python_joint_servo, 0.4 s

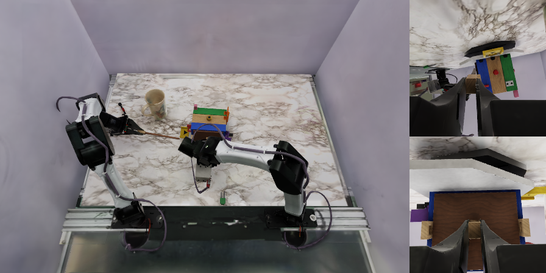R joints 63 111 83 -48 29 -116, 286 26 96, 51 -3 -86, 7 100 0, 14. L joints 23 119 92 -76 36 -50, 348 322 98, 5 -61 -79, 97 -15 18, 12. Camera -162 46 951, 50 -1 -87, -1 -100 1
right.servo_j([1.104, 1.938, 1.452, -0.846, 0.499, -2.022])
right.gripper.move(0.014)
left.servo_j([0.402, 2.076, 1.604, -1.329, 0.631, -0.877])
left.gripper.move(0.012)

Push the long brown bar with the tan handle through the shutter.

right.gripper.move(0.000)
left.servo_j([0.391, 2.077, 1.520, -1.409, 0.687, -0.965])
left.gripper.move(0.000)
